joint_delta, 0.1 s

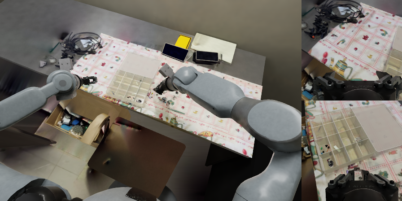R joints -131 -83 78 73 102 -24 -17, 587 131 91, 21 47 -86, 94 -35 4, 19. L joints 148 1 -112 -115 -134 22 -64, 473 482 143, 50 29 -82, 50 -87 0, 101. Camera 137 -9 879, 42 16 -89, 35 -94 0

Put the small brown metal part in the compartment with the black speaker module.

R487487523490445497449496 L500500500500500500500501
